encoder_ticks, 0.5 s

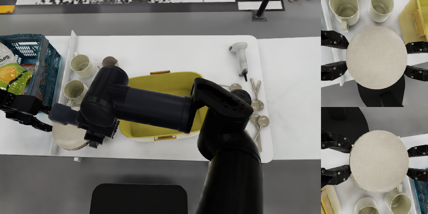R joints -58 -21 78 -106 -78 76 -21, 304 59 121, 6 32 -95, 97 -26 -3, 31. L joints -21 56 -39 -113 -17 26 -78, 357 225 127, -8 -29 -95, -97 23 1, 31. Camera 141 -202 845, 35 5 -94, -1 -100 -5
1389,1807,2939,838,1162,2912,1803,31,1812,2685,1601,766,1851,2340,1164,31

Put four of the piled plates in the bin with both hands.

1157,1734,3048,763,1305,2845,2152,30,1802,2666,1635,585,1846,2628,1121,30
